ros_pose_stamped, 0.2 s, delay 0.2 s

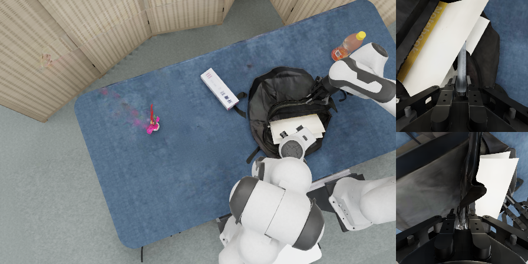R 428 -187 138, -13 46 -88, -93 26 28, 12. L 280 -72 69, 10 -34 -94, -95 -31 1, 15. Camera 248 360 1383, 15 -5 -99, -31 -95 0
right_pose: {position: {x: 0.4278, y: -0.1875, z: 0.1379}, orientation: {x: -0.562, y: 0.789, z: 0.234, w: 0.084}}
right_gripper: {position: 0.0122}
left_pose: {position: {x: 0.2803, y: -0.0716, z: 0.0686}, orientation: {x: 0.797, y: -0.578, z: 0.140, w: 0.109}}
left_gripper: {position: 0.0152}

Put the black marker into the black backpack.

right_pose: {position: {x: 0.4252, y: -0.1927, z: 0.1350}, orientation: {x: -0.560, y: 0.792, z: 0.234, w: 0.069}}
right_gripper: {position: 0.0000}
left_pose: {position: {x: 0.2930, y: -0.0703, z: 0.0745}, orientation: {x: 0.805, y: -0.568, z: 0.142, w: 0.098}}
left_gripper: {position: 0.0000}
